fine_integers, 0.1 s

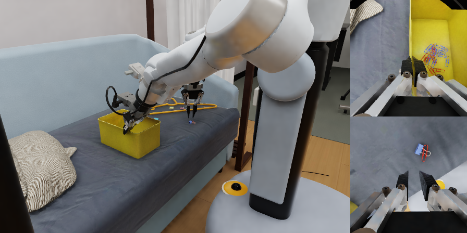R 373 -18 50, 3 2 -100, -66 -75 -4, 19. L 430 307 88, 59 -1 -81, -2 -100 0, 3. Camera -156 846 484, 53 -75 -40, -82 -58 0
37292,-1843,4962,-29133,10892,-319,1859,43046,30731,8813,29805,-357,9704,252

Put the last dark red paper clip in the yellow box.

36831,-4004,3998,-29031,11846,-68,1838,43072,30758,8840,29805,-353,9714,0
